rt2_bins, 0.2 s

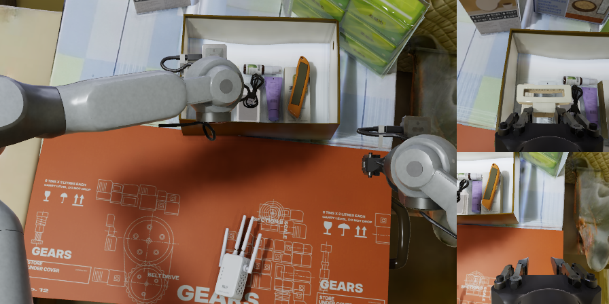R 429 -290 200, 26 2 -97, 8 -100 0, 39. L 574 34 150, 39 5 -92, 14 -99 1, 35. Camera 120 -37 1329, 26 3 -97, 11 -99 0

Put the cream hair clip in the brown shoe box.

0 128 128 128 128 128 128 141 163 132 107 129 127 122 255
